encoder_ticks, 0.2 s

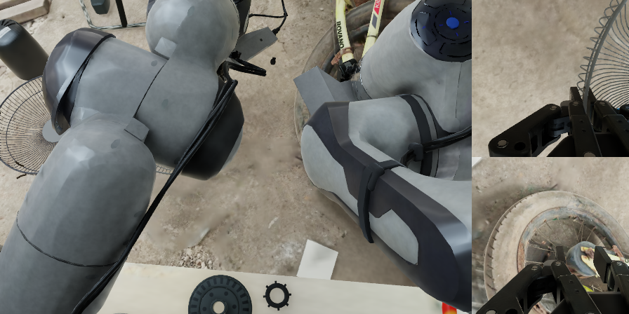R joints 16 -29 -17 -164 -12 152 71, 412 -197 386, 28 4 -96, 84 46 27, 36. L joints -32 58 24 -82 -19 126 -53, 656 76 127, -14 12 -98, -73 66 18, 8. Camera 65 -61 989, 39 9 -92, 7 -100 -6
2228,1715,1853,185,1906,3778,2851,36,1686,2709,2317,1115,1832,3481,1440,8

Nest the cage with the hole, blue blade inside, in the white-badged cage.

2228,1715,1853,185,1906,3778,2851,36,1665,2668,2332,1056,1849,3467,1437,0
